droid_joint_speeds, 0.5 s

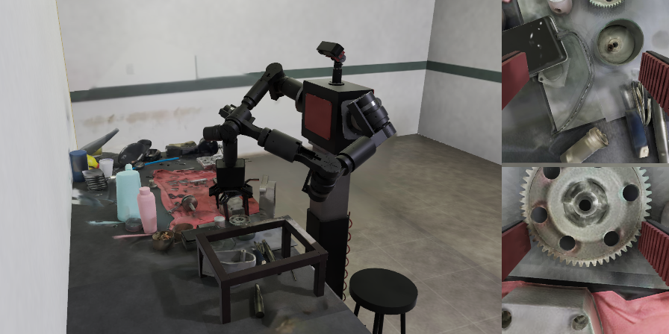R joints -26 101 71 -46 35 88 -50, 428 117 27, -4 24 -97, 99 15 0, 82. L joints 27 51 -60 -72 -90 98 59, 508 289 171, -13 -40 -91, -96 27 1, 84. Camera 937 1676 851, -32 -88 -34, -94 34 0

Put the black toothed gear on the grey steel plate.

[0.01, -0.01, -0.05, 0.06, 0.03, -0.06, -0.02, 0.00, 0.00, 0.00, 0.00, 0.00, 0.00, 0.00, 0.00, 0.00]
